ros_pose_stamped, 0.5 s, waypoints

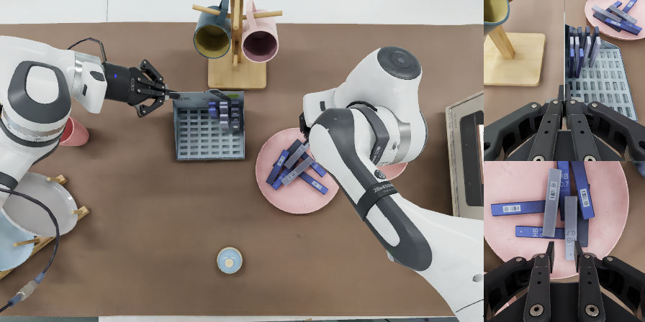R 571 -178 72, -21 17 -96, 68 74 -2, 27. L 683 157 130, 1 -77 -63, -100 -1 0, 3. Camera 439 -1 854, 12 0 -99, -1 -100 0
right_pose: {position: {x: 0.5712, y: -0.1784, z: 0.0717}, orientation: {x: -0.360, y: -0.923, z: -0.042, w: 0.132}}
right_gripper: {position: 0.0273}
left_pose: {position: {x: 0.6827, y: 0.1572, z: 0.1303}, orientation: {x: 0.643, y: -0.635, z: 0.305, w: 0.300}}
left_gripper: {position: 0.0032}

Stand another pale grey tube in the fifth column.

right_pose: {position: {x: 0.5814, y: -0.1775, z: 0.0386}, orientation: {x: -0.361, y: -0.923, z: -0.046, w: 0.128}}
right_gripper: {position: 0.0266}
left_pose: {position: {x: 0.6822, y: 0.1601, z: 0.1269}, orientation: {x: 0.644, y: -0.639, z: 0.296, w: 0.299}}
left_gripper: {position: 0.0001}
